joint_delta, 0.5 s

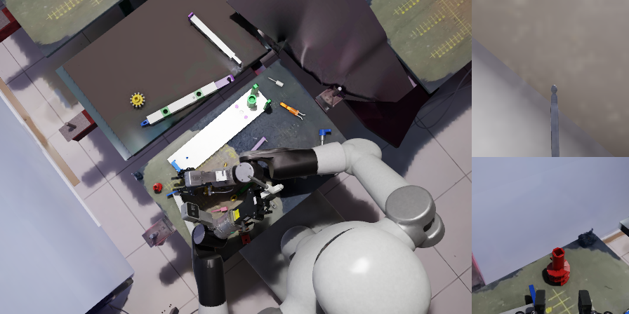R joints 38 11 -61 -87 39 31 -3, 460 200 38, 48 77 -42, 84 -54 -2, 29. L joints -4 35 27 -117 -88 21 -56, 267 10 318, -1 -77 64, -74 43 51, 14. Camera 329 67 1302, 6 -5 -100, -63 -77 0

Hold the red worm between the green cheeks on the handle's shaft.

R506487491514492497495501 L500500500500500500500486
